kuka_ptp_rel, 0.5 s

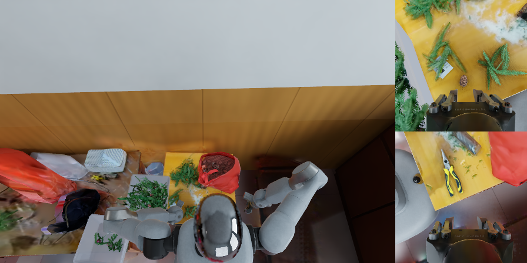R joints 20 48 -129 105 73 -14 11, 273 -259 118, 8 15 -98, 90 -43 0, 48. L joints 41 -38 62 -101 -82 27 -50, 267 233 50, 27 8 -96, -44 -87 -20, 33. Camera -115 40 1658, 56 2 -83, -1 -100 -3

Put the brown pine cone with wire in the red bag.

R: GRIP(48.0)
L: PTP_REL {A1 -2.27, A2 -0.17, A3 2.62, A4 0.52, A5 -0.59, A6 -0.43, A7 0.78}
L: GRIP(32.8)
